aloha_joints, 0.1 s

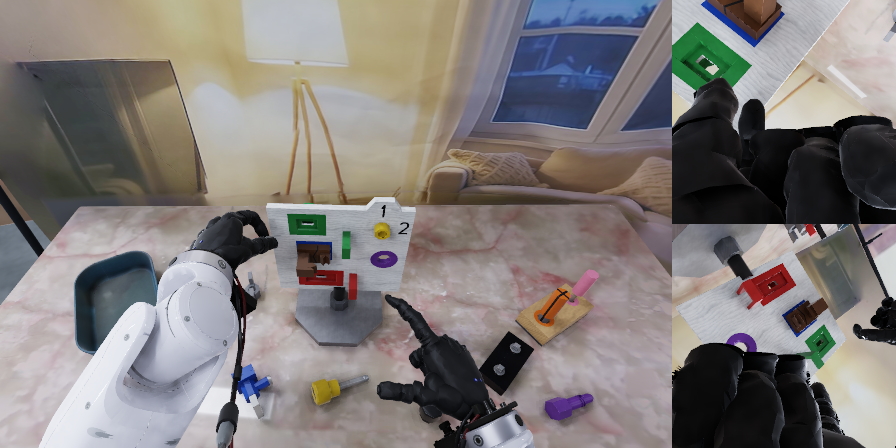R joints -122 -63 78 -113 -43 -16 -21, 340 -90 197, 19 97 -12, -98 18 -7, 96, tips -63 -92 178, -64 -214 185, -18 -134 104, -4 -136 98, 14 -135 95. L joints 87 -72 -67 -123 45 53 -14, 494 95 293, 58 -80 -17, 76 60 -26, 11, tips 16 146 189, 15 165 178, 1 131 108, 14 131 99, 30 132 94. Camera 91 -13 720, 71 0 -71, 1 -100 0
[1.511, -1.250, -1.173, -2.155, 0.792, 0.917, -0.242, 0.12, 0.016, 0.146, 0.189, 0.015, 0.165, 0.178, 0.001, 0.131, 0.108, 0.014, 0.131, 0.099, 0.030, 0.132, 0.094, -2.133, -1.102, 1.369, -1.970, -0.742, -0.272, -0.358, 1.00, -0.063, -0.092, 0.178, -0.064, -0.214, 0.185, -0.018, -0.134, 0.104, -0.004, -0.136, 0.098, 0.014, -0.135, 0.095]

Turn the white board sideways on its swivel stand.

[1.468, -1.295, -1.198, -2.089, 0.816, 0.869, -0.291, 0.13, 0.016, 0.146, 0.189, 0.015, 0.165, 0.178, 0.001, 0.131, 0.108, 0.014, 0.131, 0.099, 0.030, 0.132, 0.094, -2.133, -1.102, 1.369, -1.970, -0.742, -0.272, -0.358, 1.00, -0.063, -0.092, 0.178, -0.064, -0.214, 0.185, -0.018, -0.134, 0.104, -0.004, -0.136, 0.098, 0.014, -0.135, 0.095]
